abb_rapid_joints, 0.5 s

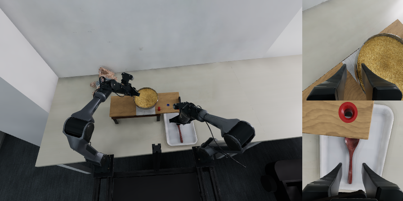R joints 34 73 -34 -6 47 34, 182 -192 101, 14 0 -99, 4 -100 0, 35. L joints -21 93 -73 -26 44 28, 365 79 213, 34 -48 -81, -61 -77 20, 25. Camera -185 5 1000, 52 -2 -86, -9 -100 -3
T_ROB_R: MoveAbsJ [34.2,73.5,-34.3,-5.5,47.2,34.5], vmax, fine, tool0;
T_ROB_R: g_MoveTo 34.8;
T_ROB_L: MoveAbsJ [-20.9,93.5,-72.7,-26.1,44.5,27.7], vmax, fine, tool0;
T_ROB_L: g_MoveTo 24.9;

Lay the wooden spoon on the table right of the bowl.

T_ROB_R: MoveAbsJ [34.2,73.5,-34.3,-5.5,47.3,34.5], vmax, fine, tool0;
T_ROB_R: g_MoveTo 34.2;
T_ROB_L: MoveAbsJ [-14.3,85.9,-74.0,-26.5,55.7,30.5], vmax, fine, tool0;
T_ROB_L: g_MoveTo 34.9;
